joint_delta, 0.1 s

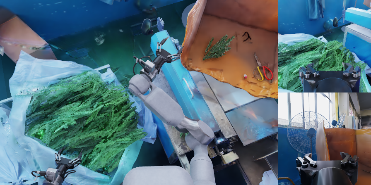R joints -3 80 -24 72 47 -14 87, 752 -199 282, 76 -64 5, -64 -77 0, 88. L joints 120 -71 -71 -136 -26 30 29, 299 336 21, 79 -19 -58, -25 -97 -2, 88. Camera 52 6 1213, 42 -1 -91, -4 -100 0

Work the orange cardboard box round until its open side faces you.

R482499517518481488491501
